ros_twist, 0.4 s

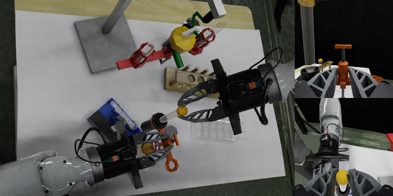R 277 -139 296, -14 75 -64, 98 19 0, 20. L 225 -143 184, 20 -98 6, -98 -20 0, 16. Camera 149 203 924, 22 -38 -90, -10 -93 37

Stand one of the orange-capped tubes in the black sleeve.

right_twist: {linear: {x: 0.000, y: -0.001, z: -0.053}, angular: {x: 0.00, y: 0.00, z: 0.00}}
right_gripper: {position: 0.000}
left_twist: {linear: {x: 0.000, y: 0.000, z: 0.000}, angular: {x: 0.00, y: 0.00, z: 0.00}}
left_gripper: {position: 0.000}
